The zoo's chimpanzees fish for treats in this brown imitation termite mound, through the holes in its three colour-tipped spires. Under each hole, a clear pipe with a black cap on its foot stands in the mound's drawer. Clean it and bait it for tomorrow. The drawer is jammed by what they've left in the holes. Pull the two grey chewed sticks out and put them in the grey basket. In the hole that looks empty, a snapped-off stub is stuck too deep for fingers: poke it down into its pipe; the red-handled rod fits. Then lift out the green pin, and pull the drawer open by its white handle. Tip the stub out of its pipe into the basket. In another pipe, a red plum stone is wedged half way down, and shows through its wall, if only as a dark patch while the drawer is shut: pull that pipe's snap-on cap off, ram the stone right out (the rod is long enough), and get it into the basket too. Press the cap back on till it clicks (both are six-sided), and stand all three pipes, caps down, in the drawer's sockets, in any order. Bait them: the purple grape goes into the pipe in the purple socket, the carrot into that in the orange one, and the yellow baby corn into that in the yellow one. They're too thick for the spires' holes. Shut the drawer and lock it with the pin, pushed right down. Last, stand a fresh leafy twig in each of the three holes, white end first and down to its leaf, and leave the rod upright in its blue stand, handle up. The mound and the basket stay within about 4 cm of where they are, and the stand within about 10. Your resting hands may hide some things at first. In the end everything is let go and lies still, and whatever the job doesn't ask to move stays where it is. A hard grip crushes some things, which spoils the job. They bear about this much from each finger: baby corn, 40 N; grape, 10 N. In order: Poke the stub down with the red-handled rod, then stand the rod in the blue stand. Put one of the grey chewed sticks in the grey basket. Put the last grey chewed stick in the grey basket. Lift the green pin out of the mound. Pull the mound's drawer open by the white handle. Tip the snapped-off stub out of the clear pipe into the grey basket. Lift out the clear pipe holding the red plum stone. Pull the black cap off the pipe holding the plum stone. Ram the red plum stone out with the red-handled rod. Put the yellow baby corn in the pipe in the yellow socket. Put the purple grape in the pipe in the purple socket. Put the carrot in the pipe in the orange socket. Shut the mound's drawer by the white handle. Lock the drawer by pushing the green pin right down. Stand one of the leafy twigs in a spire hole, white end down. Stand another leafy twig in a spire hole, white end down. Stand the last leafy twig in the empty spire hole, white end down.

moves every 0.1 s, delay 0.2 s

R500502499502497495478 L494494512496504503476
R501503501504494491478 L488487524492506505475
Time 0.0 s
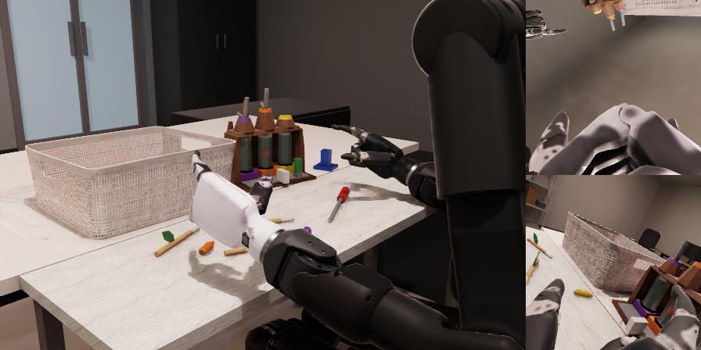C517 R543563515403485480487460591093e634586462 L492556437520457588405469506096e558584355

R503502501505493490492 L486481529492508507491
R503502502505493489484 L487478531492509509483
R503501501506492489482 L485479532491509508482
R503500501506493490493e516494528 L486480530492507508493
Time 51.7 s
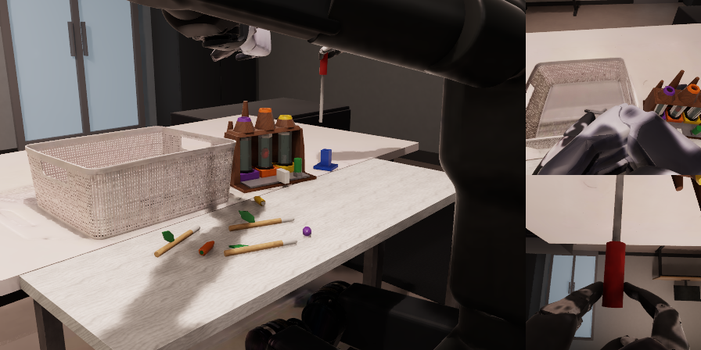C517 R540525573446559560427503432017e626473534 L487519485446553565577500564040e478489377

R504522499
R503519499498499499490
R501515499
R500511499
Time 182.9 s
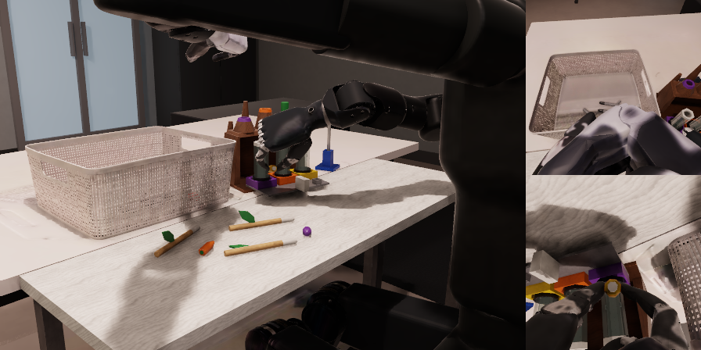C517 R508576506478586547404488476012e595551517 L478518475448559562577500564038e479493367

R517486518483509502493
R518488518483510501493
R519489520483510500493
R520489519482510501493
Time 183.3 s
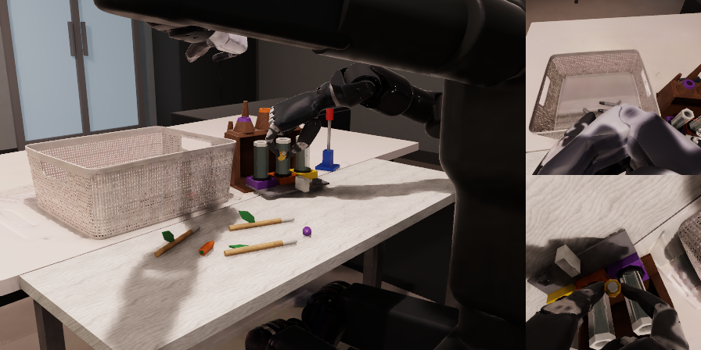C517 R512570510481594528402483489012e600551520 L478518475448559562577500564038e479493367

R521490523483511501493e518503505
R521492524482510500493
R518494522482510500493
R515494523483511500493
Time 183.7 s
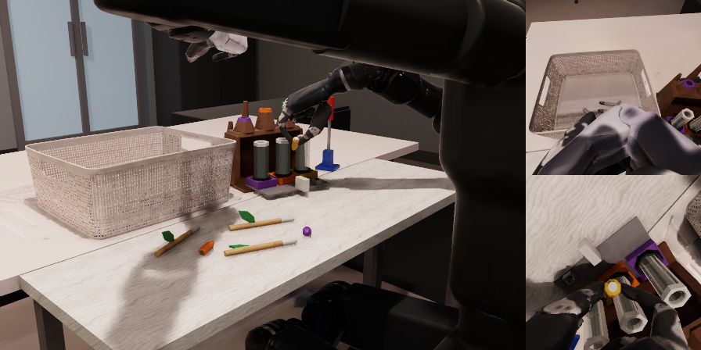C517 R520564518482598503402482508012e606550523 L478518475448559562577500564038e479493367

R512493521482510500493
R509492521482510501493
R506491522482511502493
R504490520483510502493
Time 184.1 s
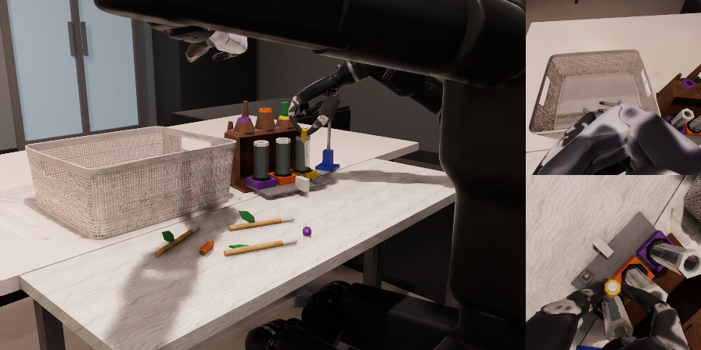C517 R525561524481597483404485522012e610550525 L478518475448559562577500564038e479493367

R502491519482510501493e503492506
R501491519482510501493e502490507
R500489522484510502493
R500488521484510502493
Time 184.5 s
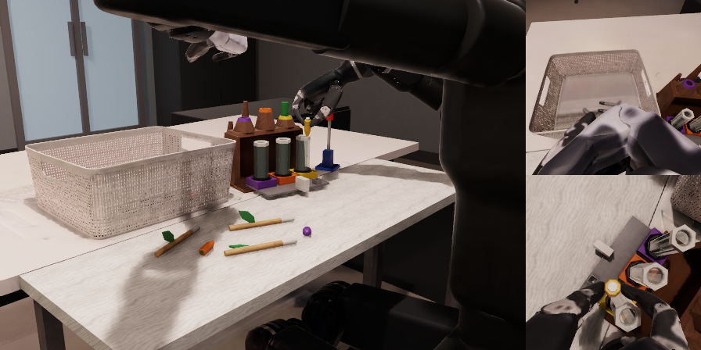C517 R527557531476588459408493539012e612549526 L478518475448559562577500564038e479493367

R497495518487508502493
R495501514491505501493
R494504510494503501493
R494502505497501502493
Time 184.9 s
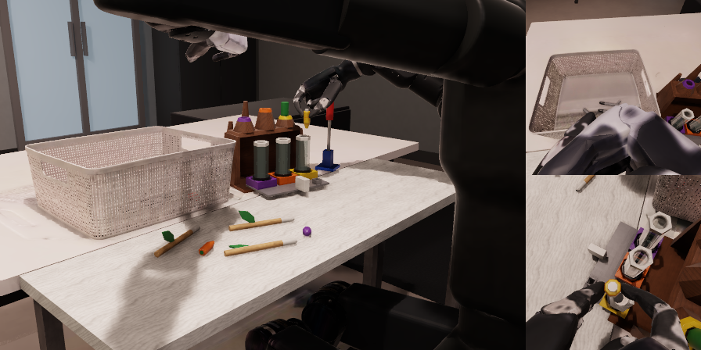C517 R527554539468578446413500550012e611546527 L478518475448559562577500564038e479493367

R496503502e502497502
R497505501e504497503
R500509503500501498493
R501508504
